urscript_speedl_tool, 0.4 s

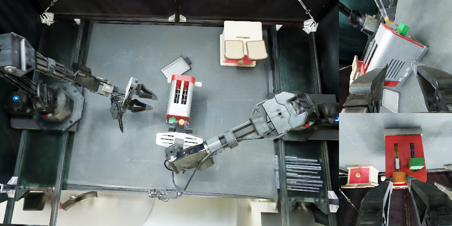R 38 906 206, 10 72 69, -99 -1 14, 21. L -68 921 288, 91 34 -24, -42 79 -45, 41. Camera 1035, -1 97 26, 100 1 0

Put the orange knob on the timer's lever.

speedl(in_tool([0.002, -0.001, 0.001, 0.00, 0.00, 0.00]), a=5) # right
rq_move(255) # right
speedl(in_tool([0.000, 0.000, 0.000, 0.00, 0.00, 0.00]), a=5) # left
rq_move(78) # left
